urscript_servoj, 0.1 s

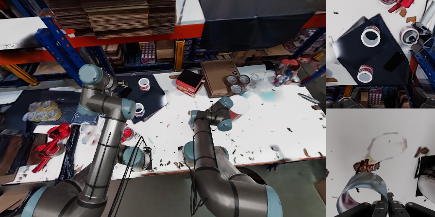R joints -103 -61 -143 -76 114 -100, 195 -250 866, -7 44 -90, -99 7 11, 6. L joints 71 -127 112 -103 -82 -15, 372 236 1171, 49 -1 -87, 3 100 1, 87. Camera -146 -6 1815, 47 -2 -88, -9 -100 -2
servoj([-1.8017, -1.0564, -2.5039, -1.3289, 1.9972, -1.7427]) # right
rq_move(238) # right
servoj([1.2452, -2.2160, 1.9484, -1.7912, -1.4252, -0.2602]) # left
rq_move(0) # left

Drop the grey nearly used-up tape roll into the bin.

servoj([-2.2653, -0.9818, -2.5186, -1.4549, 1.9057, -1.9238]) # right
rq_move(255) # right
